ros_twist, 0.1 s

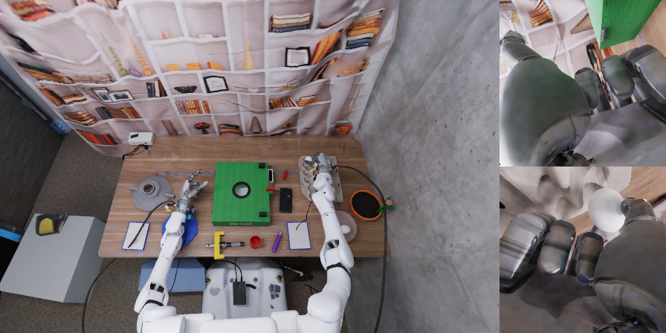R 785 -372 99, 43 41 -80, -58 81 10, 35, tips -51 -141 232, -49 -187 232, -19 -138 132, 1 -142 128, 18 -151 119. L 646 193 146, 37 -93 2, 83 32 -46, 94, tips -91 113 220, -95 225 217, -42 139 132, -21 145 131, -2 149 119. Camera 58 -13 1304, 49 -2 -87, -1 -100 1

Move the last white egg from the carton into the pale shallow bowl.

right_twist: {linear: {x: -0.070, y: -0.014, z: 0.087}, angular: {x: 0.10, y: -0.13, z: -0.07}}
right_gripper: {position: 0.027}
right_thumb: {thumb_x: 0.000, thumb_y: 0.000, thumb_z: 0.000}
right_index: {index_x: 0.000, index_y: 0.000, index_z: 0.000}
right_middle: {middle_x: 0.000, middle_y: 0.000, middle_z: 0.000}
right_ring: {ring_x: 0.000, ring_y: 0.000, ring_z: 0.000}
right_little: {little_x: 0.000, little_y: 0.000, little_z: 0.000}
left_twist: {linear: {x: 0.000, y: 0.000, z: 0.000}, angular: {x: 0.00, y: 0.00, z: 0.00}}
left_gripper: {position: 0.094}
left_thumb: {thumb_x: 0.000, thumb_y: 0.000, thumb_z: 0.000}
left_index: {index_x: 0.000, index_y: 0.000, index_z: 0.000}
left_middle: {middle_x: 0.000, middle_y: 0.000, middle_z: 0.000}
left_ring: {ring_x: 0.000, ring_y: 0.000, ring_z: 0.000}
left_little: {little_x: 0.000, little_y: 0.000, little_z: 0.000}
